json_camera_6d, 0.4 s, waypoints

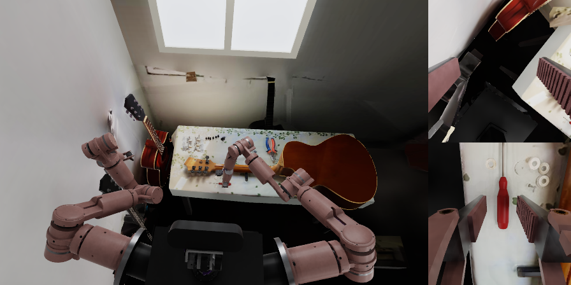R 54 212 1299, -8 53 84, 7 -84 53, 35. L -428 107 1170, 3 24 97, 79 -60 13, 81. Camera 1252, 0 -52 -85
{"right": {"position": [0.054, 0.212, 1.299], "rotation": [-0.994, -0.100, -0.035, 0.066, -0.843, 0.534], "gripper": 0.035}, "left": {"position": [-0.428, 0.107, 1.170], "rotation": [-0.615, -0.761, 0.207, 0.788, -0.603, 0.125], "gripper": 0.081}}

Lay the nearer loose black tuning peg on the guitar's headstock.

{"right": {"position": [0.064, 0.160, 1.257], "rotation": [-0.931, -0.364, -0.028, 0.314, -0.837, 0.448], "gripper": 0.036}, "left": {"position": [-0.428, 0.106, 1.170], "rotation": [-0.614, -0.761, 0.207, 0.788, -0.602, 0.124], "gripper": 0.081}}
